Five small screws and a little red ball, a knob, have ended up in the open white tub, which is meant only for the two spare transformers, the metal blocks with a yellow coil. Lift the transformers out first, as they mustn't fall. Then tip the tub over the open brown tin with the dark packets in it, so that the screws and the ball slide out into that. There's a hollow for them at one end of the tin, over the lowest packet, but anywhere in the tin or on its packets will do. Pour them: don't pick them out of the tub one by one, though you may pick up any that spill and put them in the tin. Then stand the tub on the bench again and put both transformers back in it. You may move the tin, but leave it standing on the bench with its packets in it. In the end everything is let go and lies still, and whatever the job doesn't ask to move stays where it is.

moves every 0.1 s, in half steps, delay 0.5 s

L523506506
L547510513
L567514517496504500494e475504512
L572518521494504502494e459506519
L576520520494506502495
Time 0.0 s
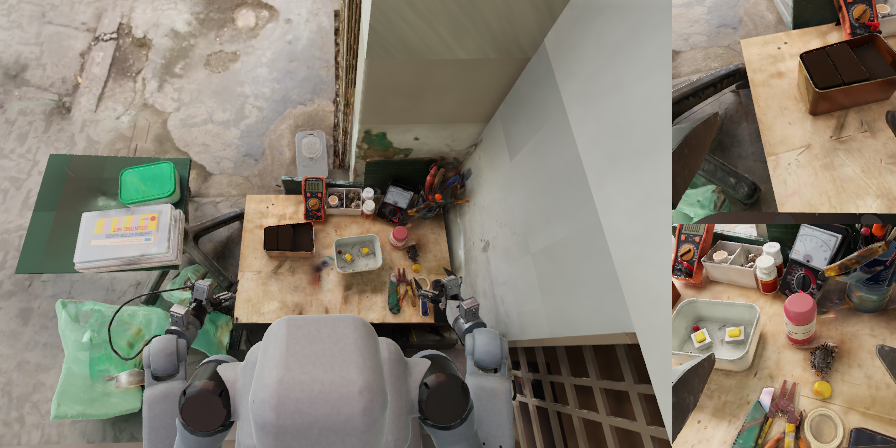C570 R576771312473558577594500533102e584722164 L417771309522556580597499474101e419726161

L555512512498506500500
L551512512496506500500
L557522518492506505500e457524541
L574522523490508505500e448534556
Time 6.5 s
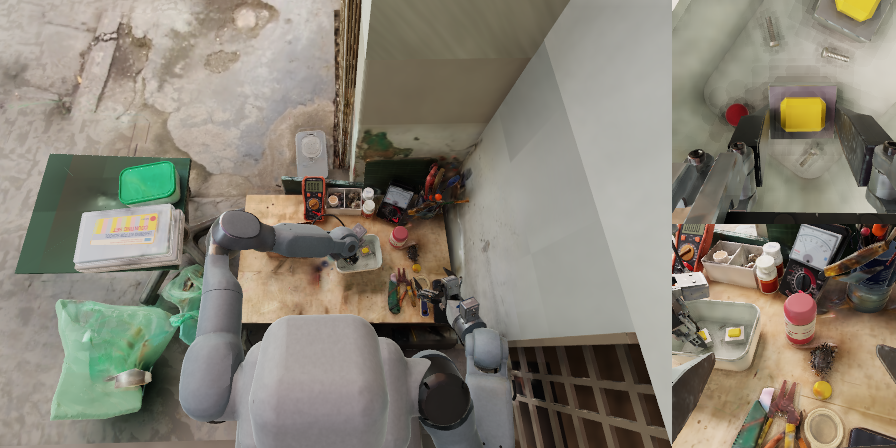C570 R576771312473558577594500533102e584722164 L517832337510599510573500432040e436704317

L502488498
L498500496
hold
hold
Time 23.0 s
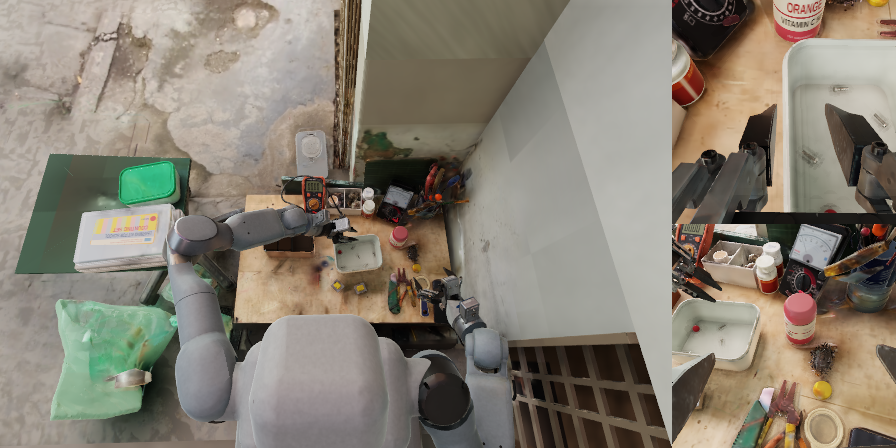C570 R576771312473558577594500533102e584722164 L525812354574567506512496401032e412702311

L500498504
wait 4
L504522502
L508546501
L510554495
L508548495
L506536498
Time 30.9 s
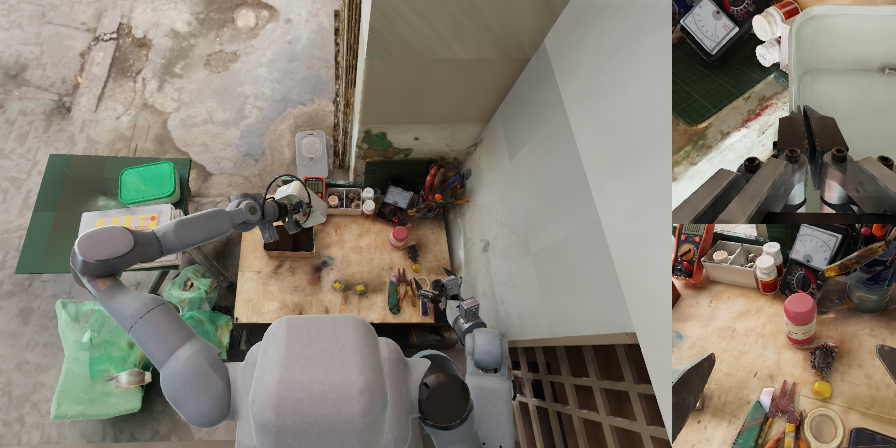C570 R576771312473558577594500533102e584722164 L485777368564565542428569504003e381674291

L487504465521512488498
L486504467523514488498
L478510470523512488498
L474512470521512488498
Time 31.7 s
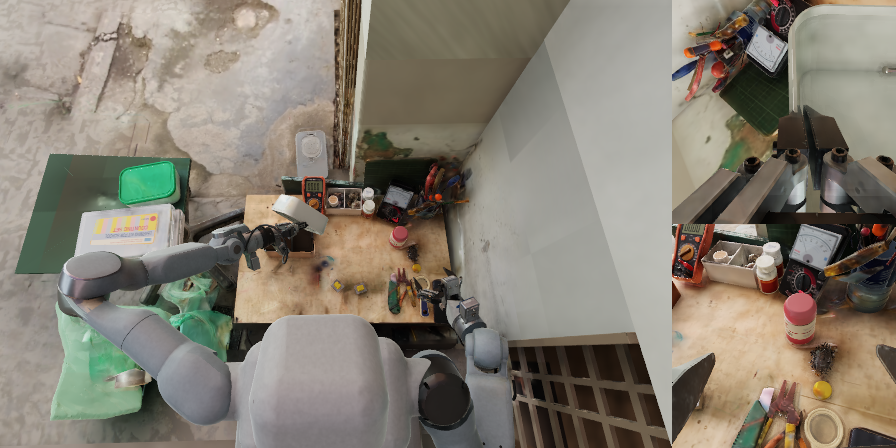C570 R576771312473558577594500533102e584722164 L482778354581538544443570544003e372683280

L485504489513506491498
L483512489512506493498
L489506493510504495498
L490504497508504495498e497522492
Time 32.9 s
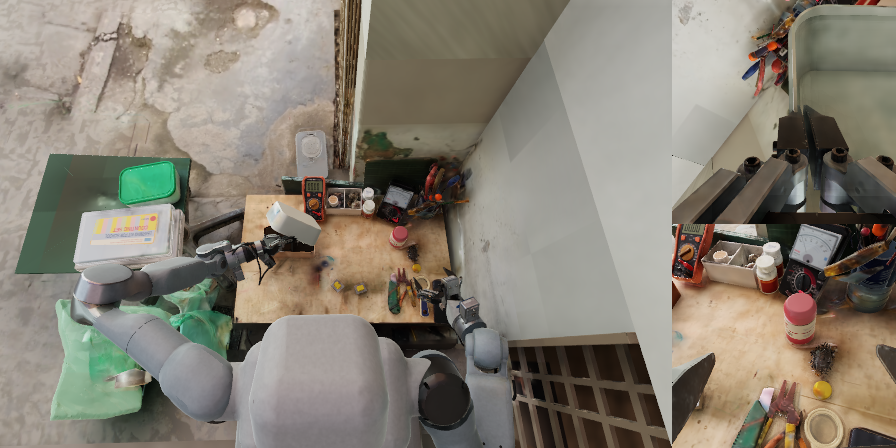C570 R576771312473558577594500533102e584722164 L474781344593513535465563569003e371695277

hold
hold
hold
hold
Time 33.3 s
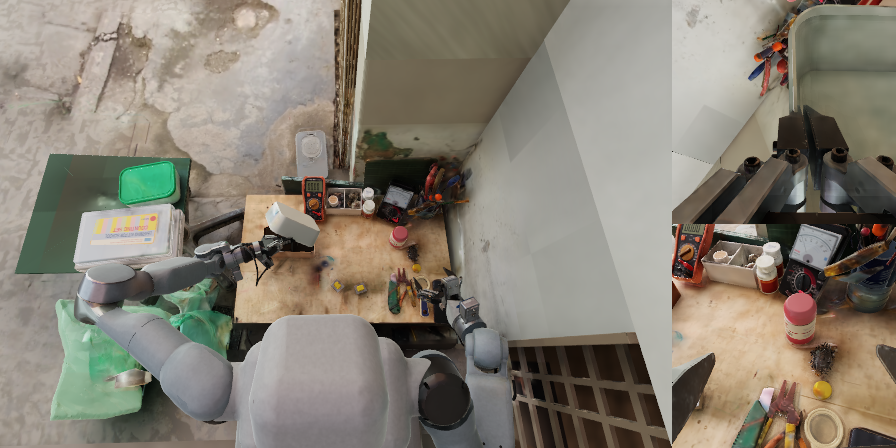C570 R576771312473558577594500533102e584722164 L474781344593511534467562571003e372697278

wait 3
L500496504494498498498
L501494510490496499498
L504484522480492497498
L504474534472488496498
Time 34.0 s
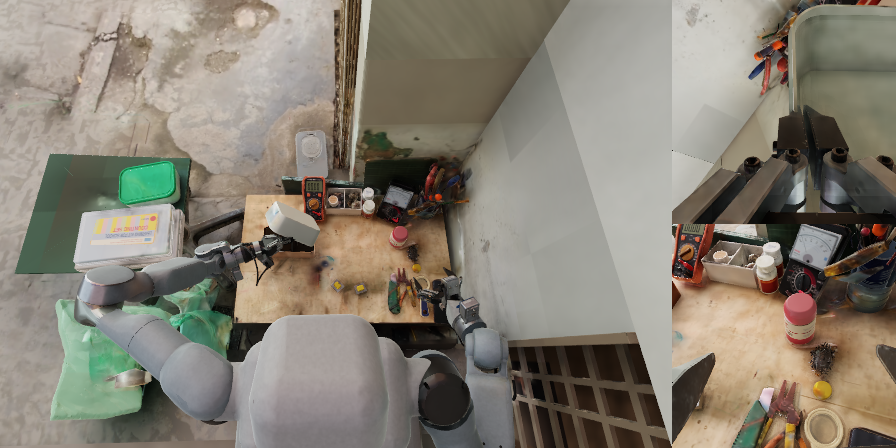C570 R576771312473558577594500533102e584722164 L473781344593511535466562571003e371697277

L505468540469486494498
L505468540467488494498
L503470540466488495498
L501470544467486494498e491488489
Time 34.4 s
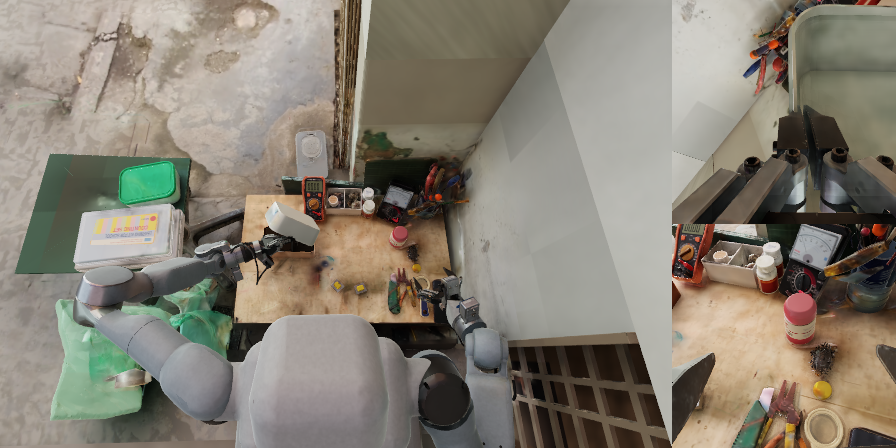C570 R576771312473558577594500533102e584722164 L473781346592514537464568564003e371696276

L499478542467486494498e493494490
L499482542467486494498
L505490538466488497498
L513490537467488494498
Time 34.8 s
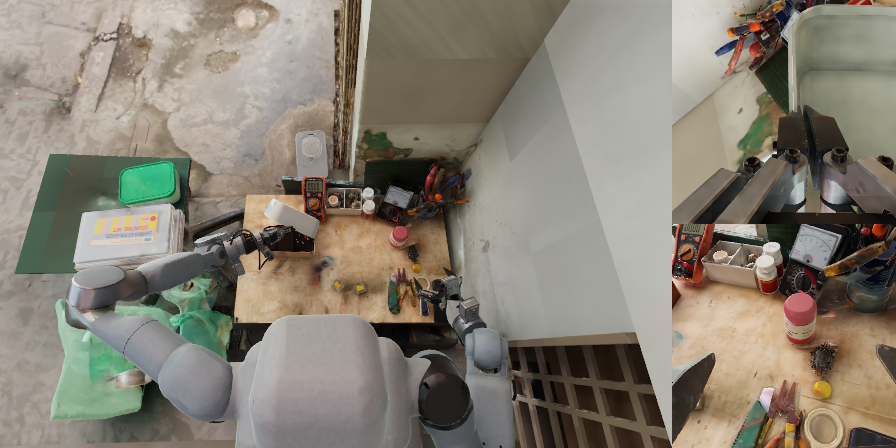C570 R576771312473558577594500533102e584722164 L473777354588521542461583540003e370693275

L530494528467488494498
L540502521466488497498
L555496512466490495498
L565490507467490494498e516508523
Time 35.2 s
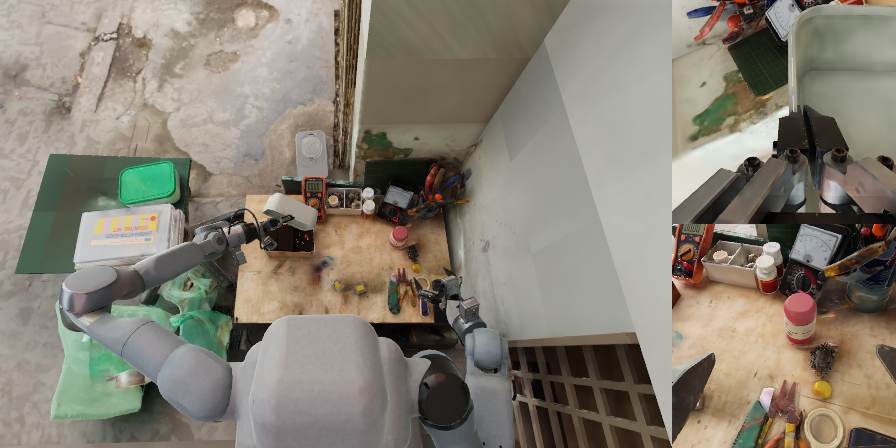C570 R576771312473558577594500533102e584722164 L472775362584530545461591513003e369691275

L567490505467488494498e516510523
L568492501466488495498
L564500499466488495498
L562498501467488494498
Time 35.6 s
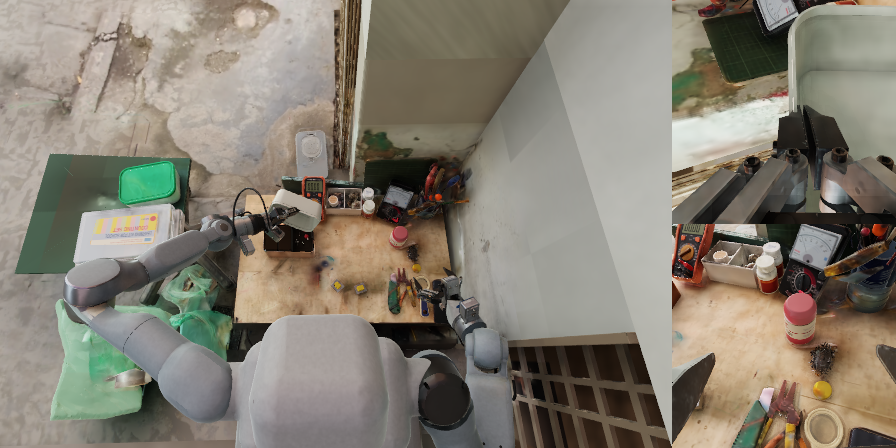C570 R576771312473558577594500533102e584722164 L478776367580539545464592484003e372690279

L560504502468488496498
L560506500468488496498
L556510498468486496498e530524528
L554516498468486496498e530530526
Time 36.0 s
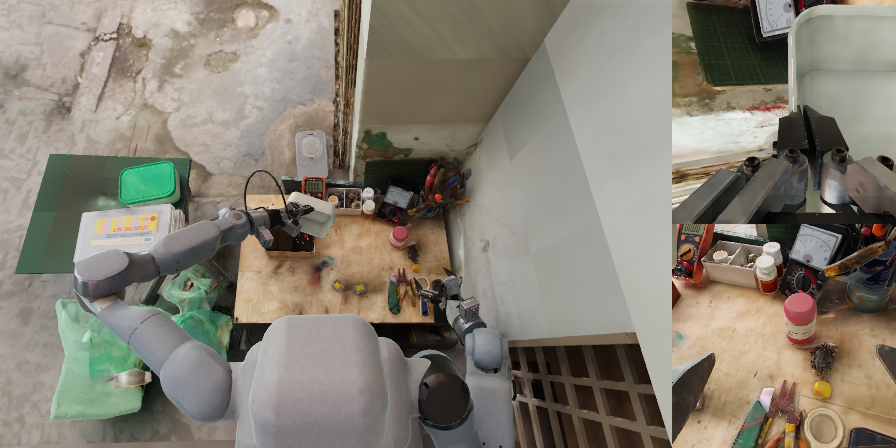C570 R576771312473558577594500533102e584722164 L491776368578548541470585457003e376691285

L558524492466486495498
L557528490466486495498
L553534486466486497498
L553538484466486497498
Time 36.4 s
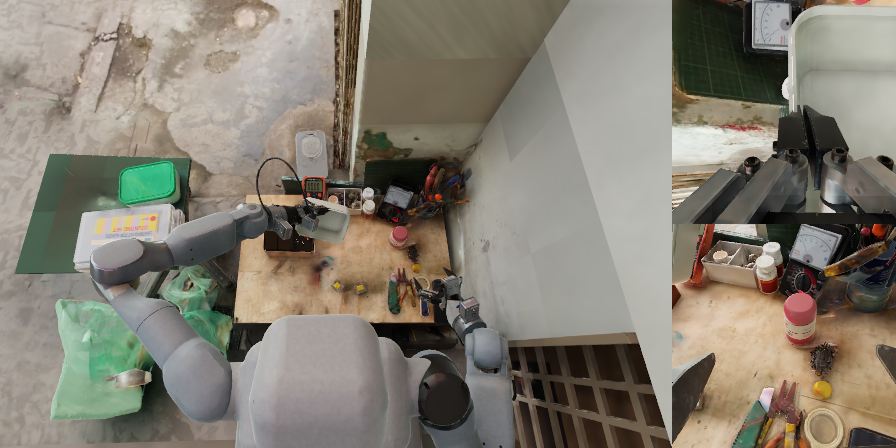C570 R576771312473558577594500533102e584722164 L502778367575555536478572435003e382692292

L553542482466486497498
L551548480468486496498
L531534488480492497498e527538506
L525540486480492499498e524544502
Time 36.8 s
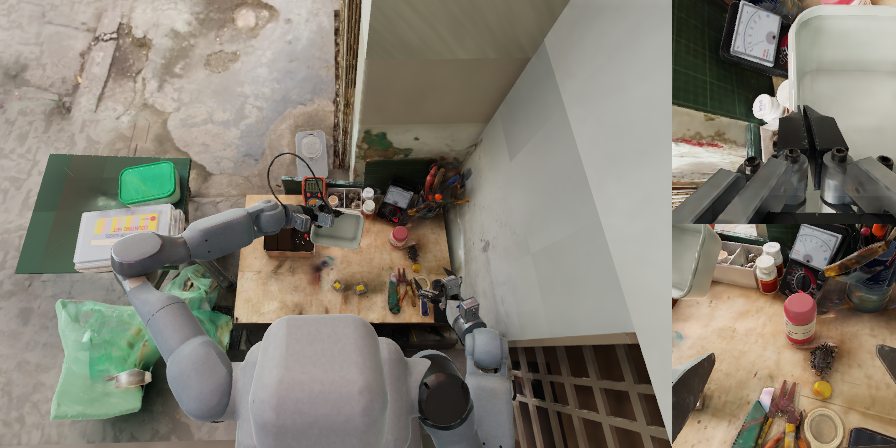C570 R576771312473558577594500533102e584722164 L514783364574561528488553416003e390698298

L527552488472488498498
L527544484478492498498
L511552491480490497498
L505562492476488498498
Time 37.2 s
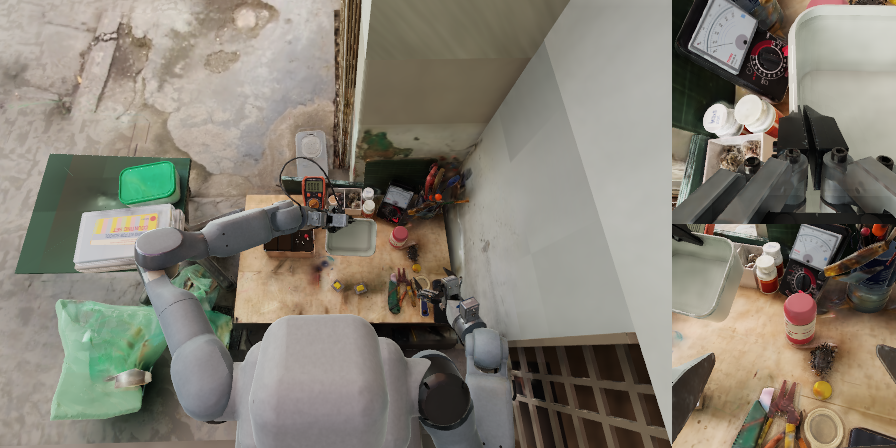C570 R576771312473558577594500533102e584722164 L524791359574564520496534406003e397705302

L505556490480492499498
L498552496484494499498
L496552498484494497498e517540491
L496542498488494499498e513534489
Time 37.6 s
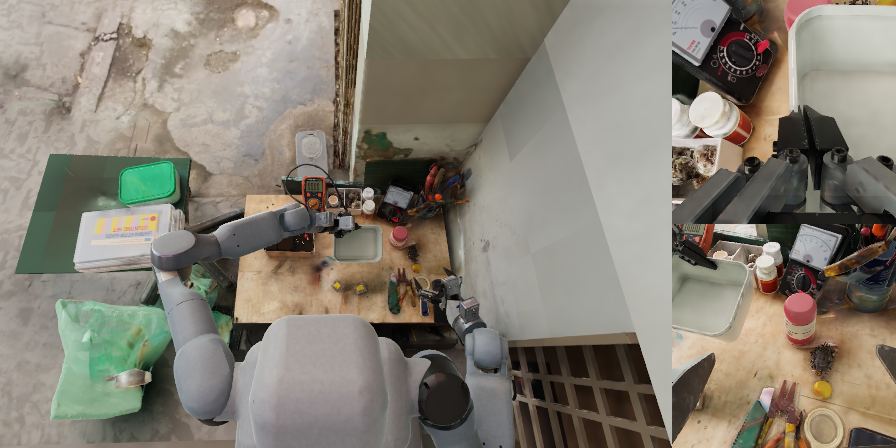C570 R576771312473558577594500533102e584722164 L528800357574566515504519402003e402712303

L498532498490494499498
L500528500492496499498
L498530498492498499498
L500518498
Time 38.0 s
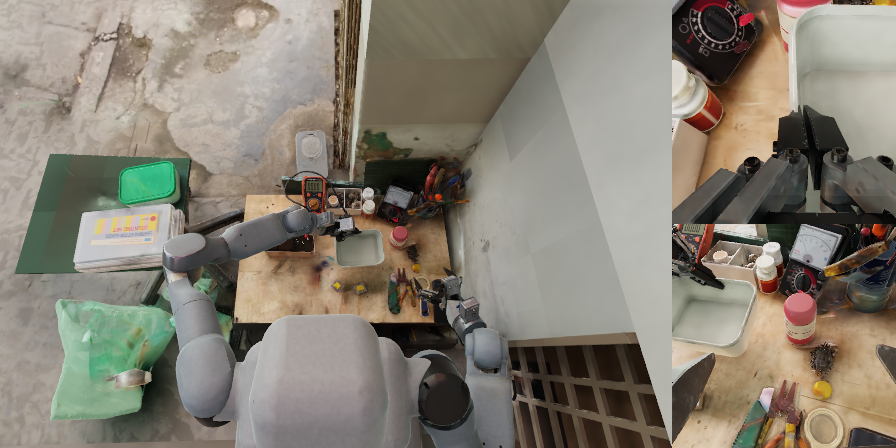C570 R576771312473558577594500533102e584722164 L528811355574567509508505400003e406718302

L500514500
L502514498498498500498
L504516496
L502514498
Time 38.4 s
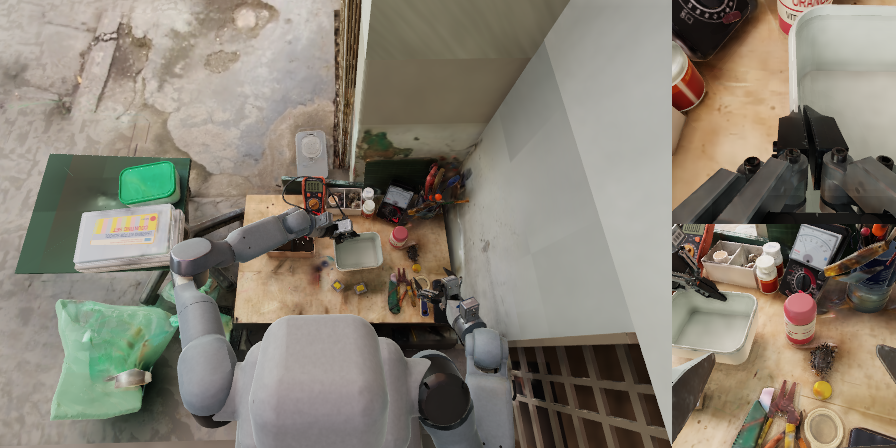C570 R576771312473558577594500533102e584722164 L527817355574567507511498401003e408722301

L500514500
L502510500
L504510498498500498527
L504510498500500498527
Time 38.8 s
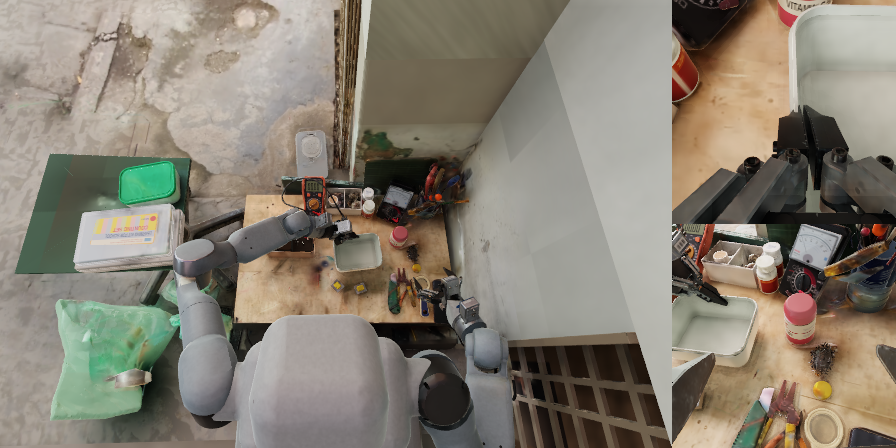C570 R576771312473558577594500533102e584722164 L527820355574567507512497401003e410724301

L500506498500500500521
L502502500500500500506
hold
hold
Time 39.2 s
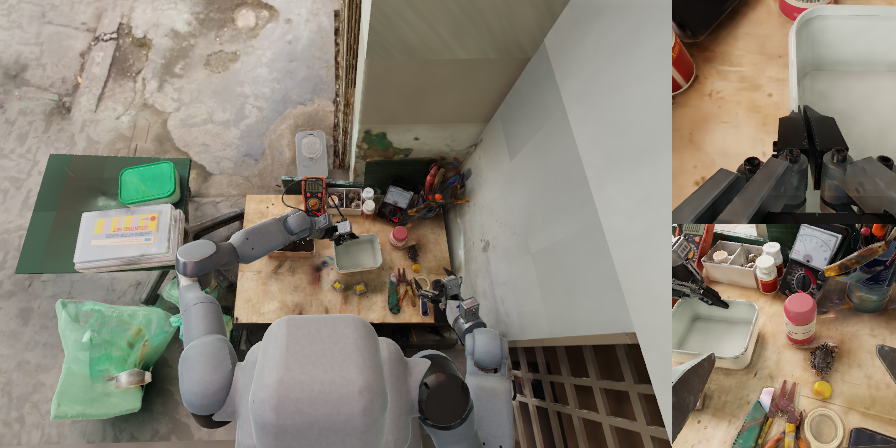C570 R576771312473558577594500533102e584722164 L527822355574567507512496401007e410725301

hold
hold
hold
hold
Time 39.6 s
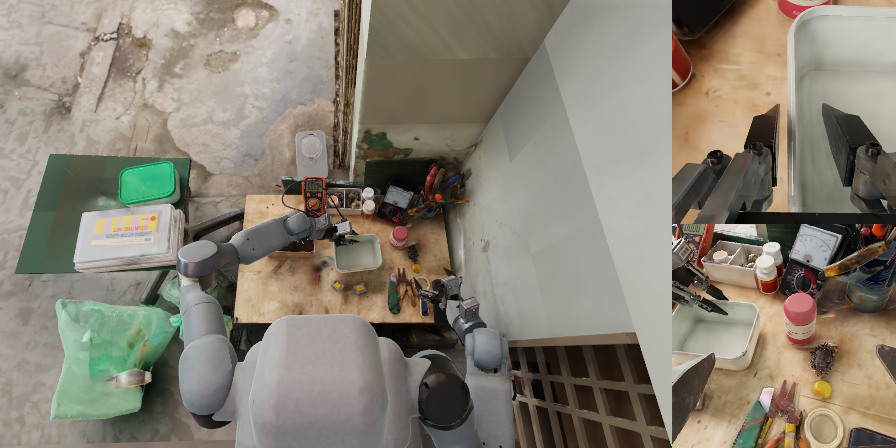C570 R576771312473558577594500533102e584722164 L527823355574566507513496401027e410725300

L500478498
L498454496
L488428479500498502500
L481416459500496502500
L477440437498492504507
L477468430496488506507e440502454
L476484424494488506505e448512452
L476494426494486506509
L475502428495482510508
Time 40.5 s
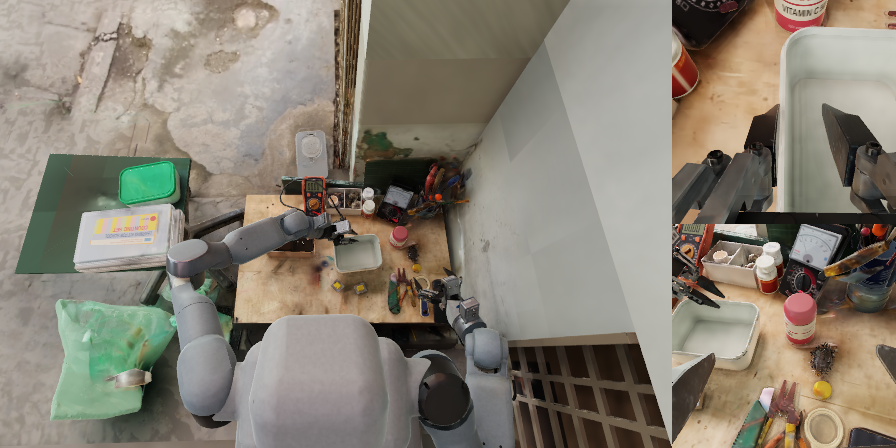C570 R576771312473558577594500533102e584722164 L524812351573568508515496401027e403721298

L474508426495482510505
L476508426493482511508
L473512428493478513507
L482508441495482510505
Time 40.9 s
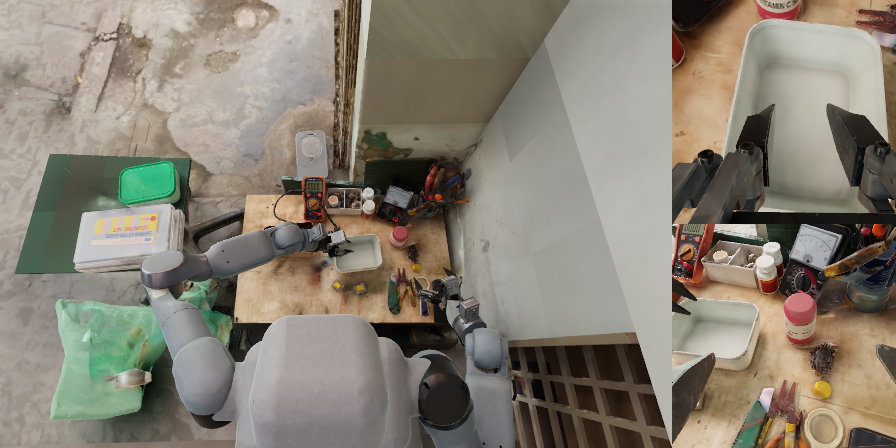C570 R576771312473558577594500533102e584722164 L518808339568572514526495403036e392720290

L483512439493480511508e495502492
L478514445493476515507e500504498
L485508457497488510505
L491506461495488508507
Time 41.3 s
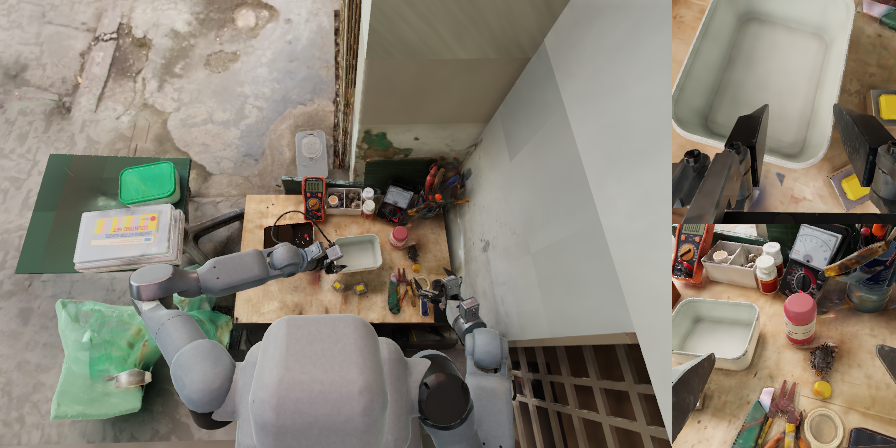C570 R576771312473558577594500533102e584722164 L511811326558579522541495409046e386723283

L483512463495480512506e513510507
L493510464495484508500e515500519
L496506472497488508500
L491506483497486508500
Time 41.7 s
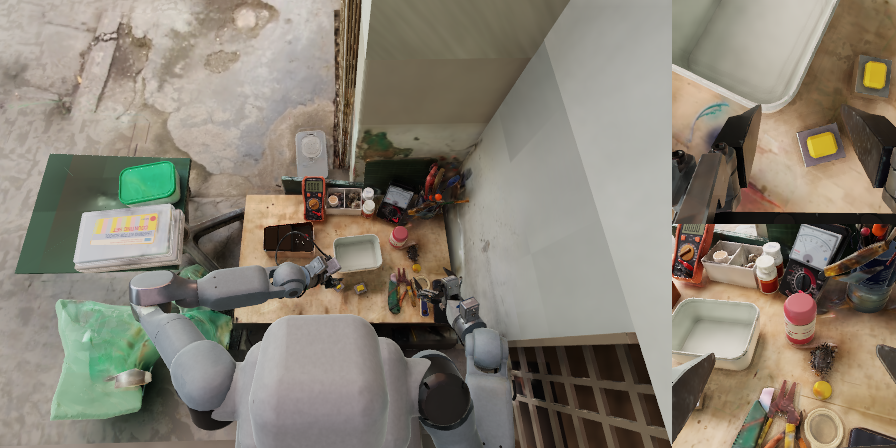C570 R576771312473558577594500533102e584722164 L508814317548584526554495416053e386725281

L498506478496488506500
L497506484498490506500e518488531
L501500490e515472541
L498502498500500502500
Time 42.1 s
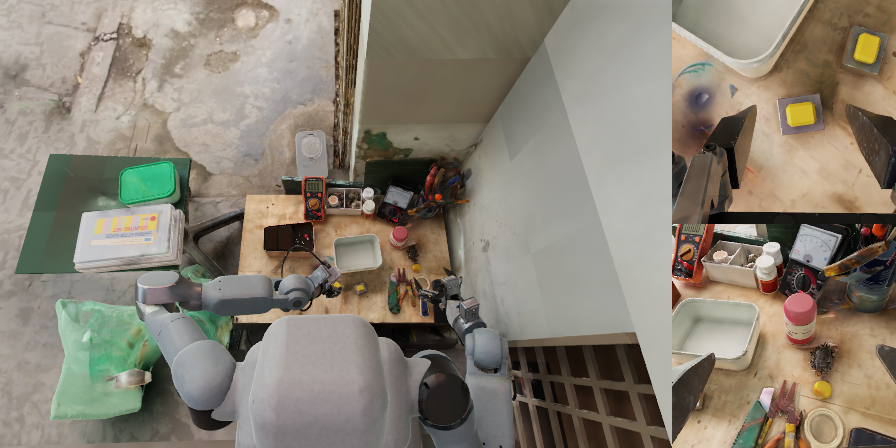C570 R576771312473558577594500533102e584722164 L504816312537588529565498424058e388727282

L496506498500496502500
L498510494498494504500e514490521
L497510490498496504500e518488525
L498506498500498502500
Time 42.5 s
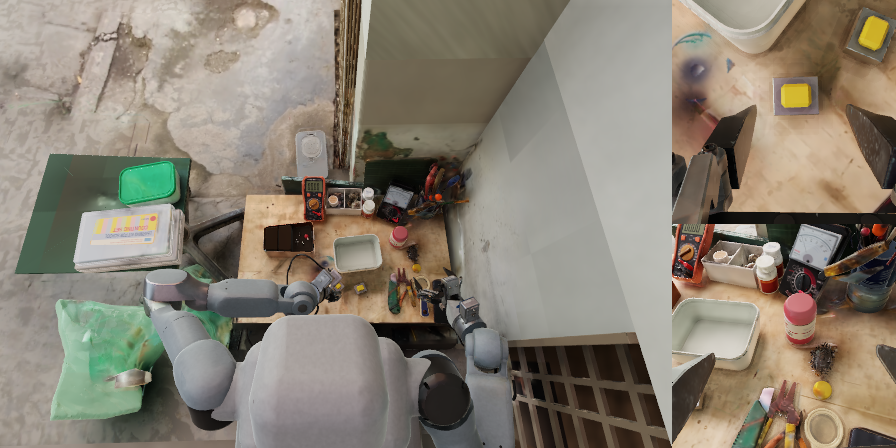C570 R576771312473558577594500533102e584722164 L504818308532590529570498429058e391728285

L496504500
hold
hold
hold
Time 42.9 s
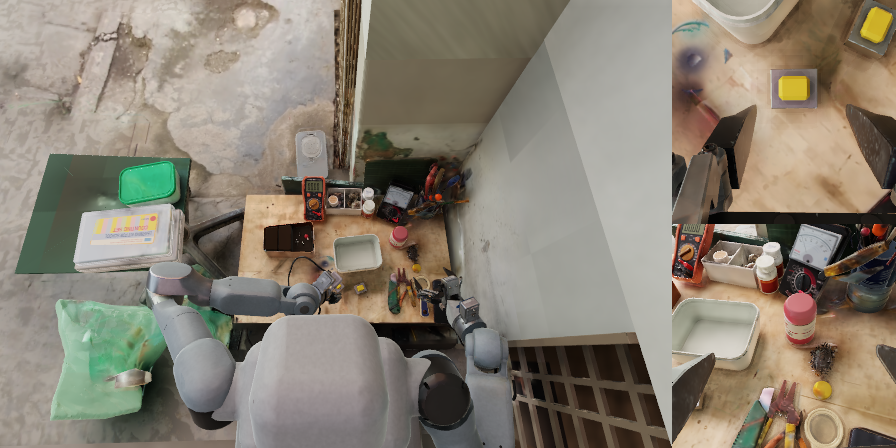C570 R576771312473558577594500533102e584722164 L503819307529591529572499431058e393726288

L507522510
L513546517500502500500
L513554517
L509550515
L507536512e523502516
L505526508e519496519
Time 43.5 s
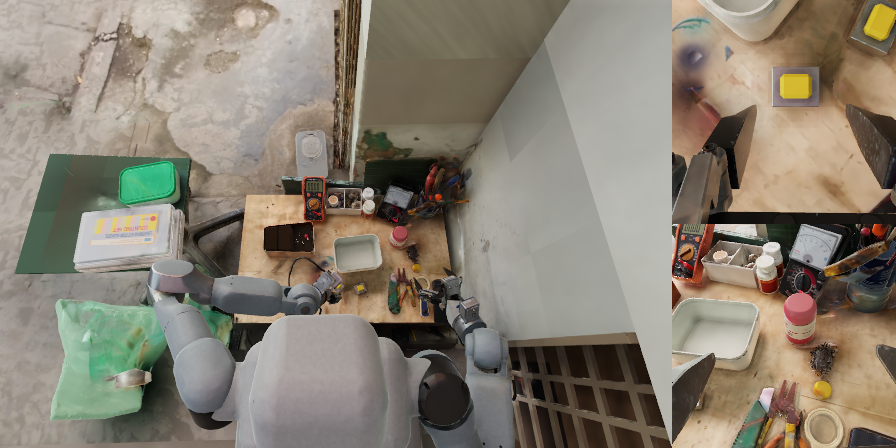C570 R576771312473558577594500533102e584722164 L504821307529591529573499431058e395726290

L500512506502502502460
L500504502500500502460
L500500502500500500460
L500498502500500500461
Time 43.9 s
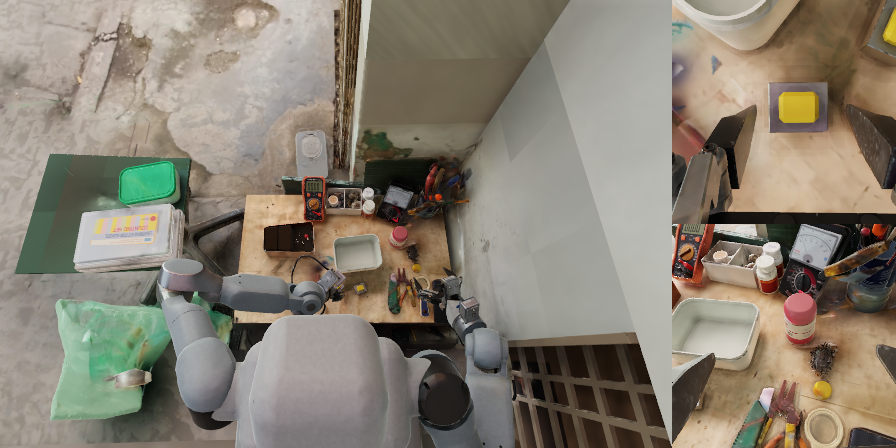C570 R576771312473558577594500533102e584722164 L506830310529591529572499431058e399728291

L500498502500500500460
L498498502502500500460
L500488502
L500478502
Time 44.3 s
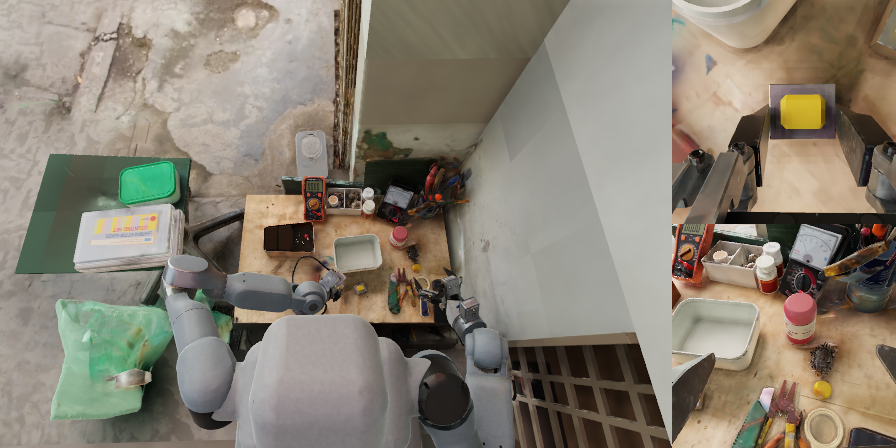C570 R576771312473558577594500533102e584722164 L507832310529591529572499431040e401728293

L502462500
L502452502
L504468500
L504486500e501488510
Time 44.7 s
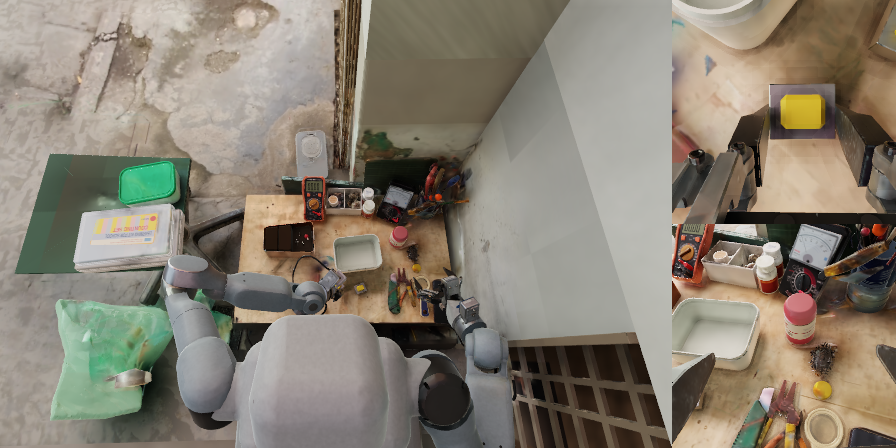C570 R576771312473558577594500533102e584722164 L506831311528591530572500431040e401727293

Le503490508
hold
hold
hold
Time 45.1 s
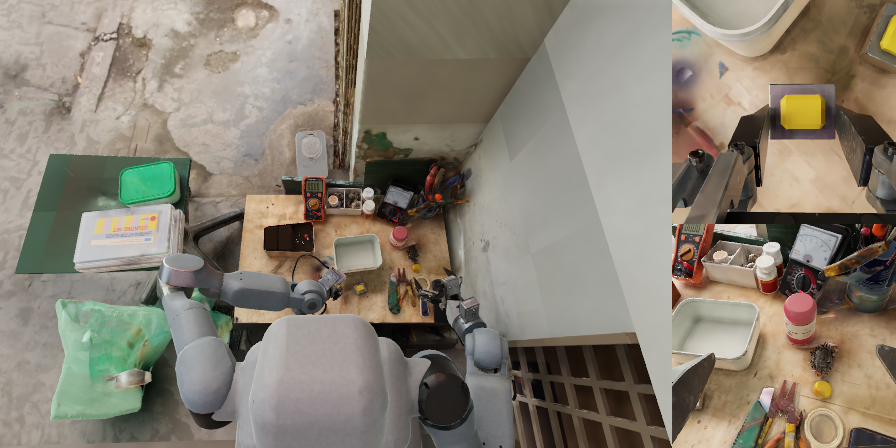C570 R576771312473558577594500533102e584722164 L507825311529591530572500431040e399725294

hold
hold
hold
hold
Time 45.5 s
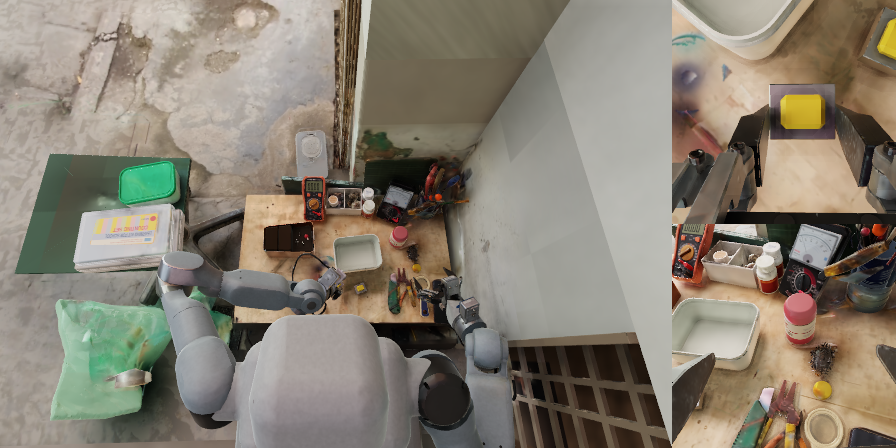C570 R576771312473558577594500533102e584722164 L506824311529591530572500431040e399724295

L500474504
L503450508
L515426539500510500490
L523418563500516500490
L526444584504518500490e517426547
L528482580504520500490e530432548
L516506577502520504490
